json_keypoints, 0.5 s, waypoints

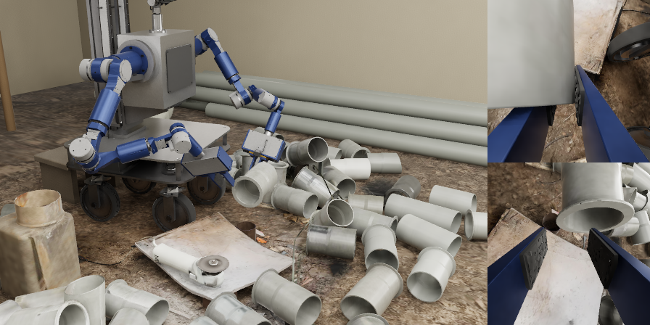R 369 -218 292, 30 57 -76, 95 -8 31, 43. L 395 -16 247, -19 -55 -81, -98 7 19, 13. Camera 999 -1733 967, -33 88 -34, 94 35 0
{"right": {"points": [333.1, -286.5, 383.4, 339.1, -215.2, 282.1, 398.6, -220.5, 301.3]}, "left": {"points": [417.8, 50.0, 344.4, 378.1, -14.9, 250.2, 410.9, -17.3, 243.9]}}

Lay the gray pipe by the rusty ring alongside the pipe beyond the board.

{"right": {"points": [352.9, -228.1, 312.5, 360.8, -157.6, 210.8, 419.9, -163.6, 230.4]}, "left": {"points": [417.8, 49.9, 344.6, 384.7, -15.5, 249.1, 404.3, -16.9, 245.4]}}
